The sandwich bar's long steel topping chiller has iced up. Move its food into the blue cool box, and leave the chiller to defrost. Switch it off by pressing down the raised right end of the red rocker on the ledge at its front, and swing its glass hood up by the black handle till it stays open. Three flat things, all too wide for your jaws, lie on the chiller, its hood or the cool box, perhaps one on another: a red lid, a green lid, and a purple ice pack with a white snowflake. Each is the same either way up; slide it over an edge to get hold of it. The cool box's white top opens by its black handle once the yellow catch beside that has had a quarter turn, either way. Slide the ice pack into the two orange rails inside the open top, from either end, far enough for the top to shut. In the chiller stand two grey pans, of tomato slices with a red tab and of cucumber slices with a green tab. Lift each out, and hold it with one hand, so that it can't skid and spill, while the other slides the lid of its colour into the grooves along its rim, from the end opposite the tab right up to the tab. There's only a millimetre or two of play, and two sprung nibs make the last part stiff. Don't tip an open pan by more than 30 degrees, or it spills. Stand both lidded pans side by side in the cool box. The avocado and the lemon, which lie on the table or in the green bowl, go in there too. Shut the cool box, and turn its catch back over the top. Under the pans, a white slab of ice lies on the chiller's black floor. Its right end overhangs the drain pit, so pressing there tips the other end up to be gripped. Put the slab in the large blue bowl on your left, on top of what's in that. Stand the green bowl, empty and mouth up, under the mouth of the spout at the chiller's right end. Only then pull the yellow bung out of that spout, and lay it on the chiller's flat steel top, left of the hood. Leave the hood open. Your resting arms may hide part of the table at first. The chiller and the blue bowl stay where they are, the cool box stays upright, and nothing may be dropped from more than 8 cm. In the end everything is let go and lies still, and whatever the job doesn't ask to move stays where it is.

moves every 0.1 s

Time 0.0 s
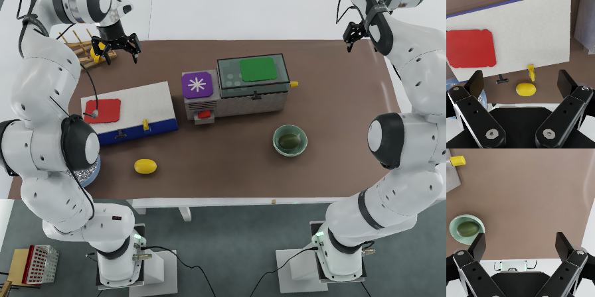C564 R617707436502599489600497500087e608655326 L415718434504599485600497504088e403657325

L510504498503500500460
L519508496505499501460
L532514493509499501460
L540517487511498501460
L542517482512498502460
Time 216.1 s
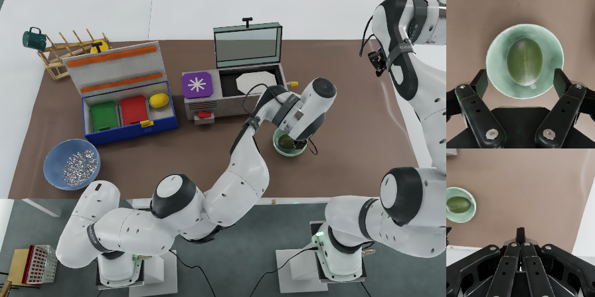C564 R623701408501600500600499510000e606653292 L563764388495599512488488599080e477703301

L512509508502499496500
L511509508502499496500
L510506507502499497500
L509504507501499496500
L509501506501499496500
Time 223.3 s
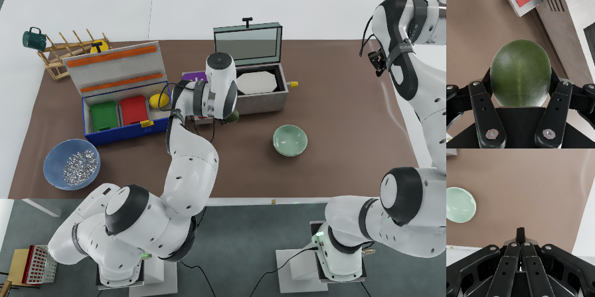C564 R623701408501600500600499510000e606653292 L504759408508599512541486590062e460680287

L464491505501510499490
L458489507501512499490
L467490505501509499490
L466490505500509498490
L465490505500510498490
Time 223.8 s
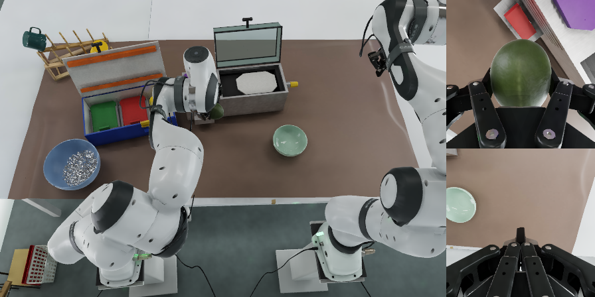C564 R623701408501600500600499510000e606653292 L489757411510599510553486584062e454675289

L459490507501511498490
L468491505501509499490
L467491506501509499490
L466490506501510499490
L460489509501511499490
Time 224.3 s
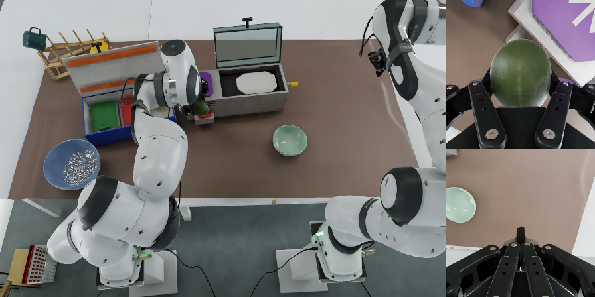C564 R623701408501600500600499510000e606653292 L475754414512599509563485576062e449670291

L469490507501509498490
L467490507501509498490
L465490507501510498490
L460489509501511499490
L469491507501509499490
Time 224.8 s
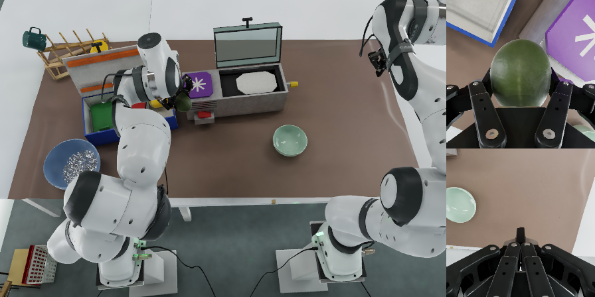C564 R623701408501600500600499510000e606653292 L462752417514599508572484568062e445667294

L468491507500509499490e478486509
L465490508500510499490e477486511
L459489510501511498490
L469490508501509498490
L467493508500509498490
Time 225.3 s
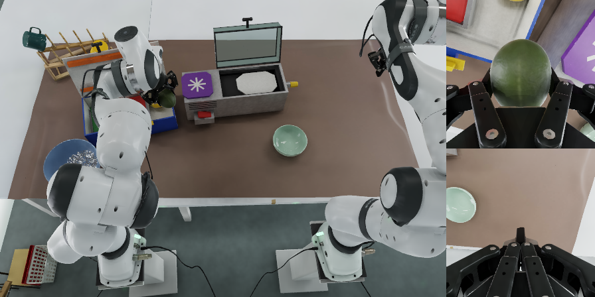C564 R623701408501600500600499510000e606653292 L447750420516598506580483557062e438662298

L466496509500509499490
L466496509500509499490
L471504509500507499490
L478509507500505499490
L485513506501504500490
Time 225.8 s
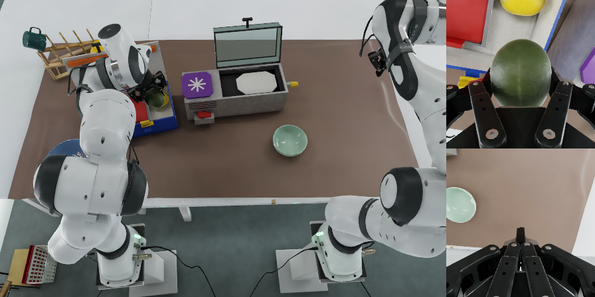C564 R623701408501600500600499510000e606653292 L437752422518598503585482549062e432660303

L488512506
L492507506
L494506505
L495505505
L495506505
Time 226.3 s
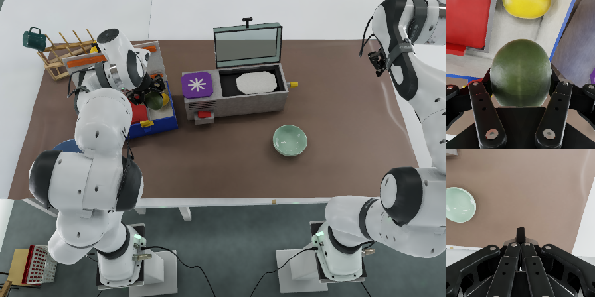C564 R623701408501600500600499510000e606653292 L435756422519598503586482547062e430659305

L495506505e495498504
L495507506e494498505
L496506506
L498503505
L499500505
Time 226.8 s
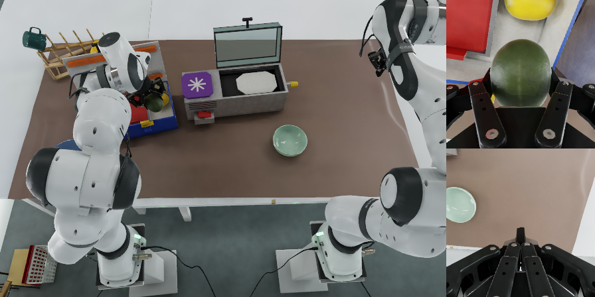C564 R623701408501600500600499510000e606653292 L435760422519598503586482547062e428658306

L498498505
L498497505
L498496505
L497496505
L498497504
